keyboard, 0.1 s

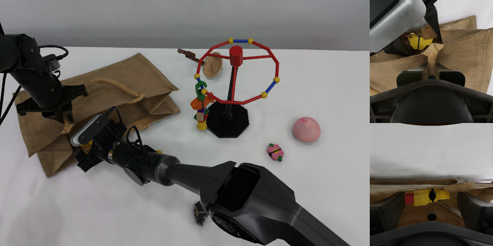R -263 669 387, -74 41 53, -59 0 -81, 75. L -289 582 397, 3 100 7, -95 5 -32, 11. Camera 698, -2 84 54, 100 2 0

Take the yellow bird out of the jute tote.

L> x11
